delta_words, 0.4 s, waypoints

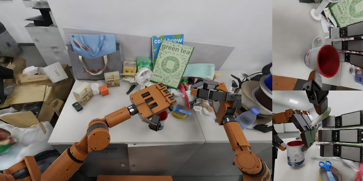R 251 422 403, -100 3 5, -5 -81 -59, 11, tips -134 -61 123, -116 -78 115, -87 -99 113, -67 -125 102. L 116 547 342, -4 100 3, 26 -2 96, 52, tips -131 54 134, -160 130 125, -128 151 126, -92 164 116. Base. Head 0 46. Camera 656, 1 72 69, 100 -1 0

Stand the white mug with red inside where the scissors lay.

R right 0 tipaway 0 close 2t500500500i499499500m499499500r499499500 L right 7 down 6 near 2 close 1t500500500i499500500m500500500r501499500 B500500500 E500500
